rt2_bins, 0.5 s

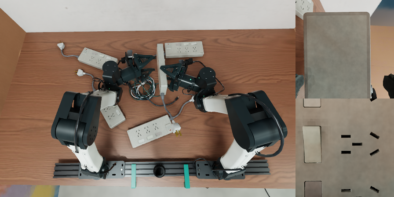R 392 -17 174, 40 91 -5, -7 -3 -100, 87. L 437 36 179, 46 -89 -5, 6 -2 100, 92. Camera 75 31 788, 32 3 -95, 0 -100 -3

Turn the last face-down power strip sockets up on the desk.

0 140 56 117 63 147 120 51 156 195 126 201 135 134 0
